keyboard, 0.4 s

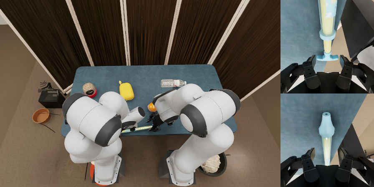R 71 1089 399, -61 78 -11, 16 -2 -99, 58. L -194 1088 355, -63 77 -12, 16 -2 -99, 58. Camera 1142, 0 85 53, 100 0 0

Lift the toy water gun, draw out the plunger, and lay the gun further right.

R> a9 f22 s2 L> a10 f23 s2
